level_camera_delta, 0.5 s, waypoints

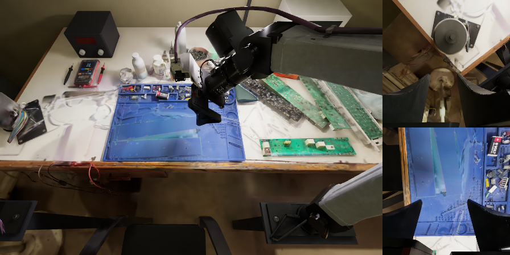R 19 405 291, -66 75 0, 1 1 100, 87. L -679 328 287, 37 85 39, 76 -4 -65, 51. Camera 524, 0 87 50, 100 0 0

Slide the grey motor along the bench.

R500500500500500500501 L480556482510519494501
